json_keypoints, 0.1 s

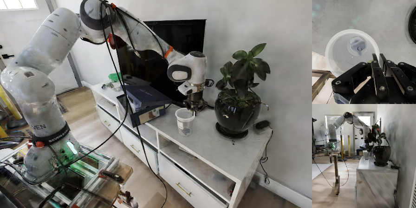R 510 -444 652, 12 1 -99, 13 -99 0, 11. Camera -203 -629 1168, 73 45 -52, 48 -88 -9
{"arm": {"points": [495.5, -445.3, 771.0, 508.1, -428.3, 651.9, 512.2, -458.8, 652.0]}}

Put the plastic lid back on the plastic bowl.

{"arm": {"points": [495.5, -445.3, 771.0, 508.6, -432.3, 651.9, 511.7, -454.9, 652.0]}}
